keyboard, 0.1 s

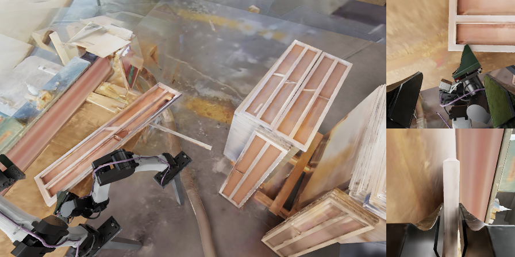R -612 996 225, -95 24 20, -21 -96 16, 18. L -653 751 205, -36 87 34, 69 0 73, 87. Camera 1060, 0 86 50, 100 0 0

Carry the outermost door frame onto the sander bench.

R> s1 x18
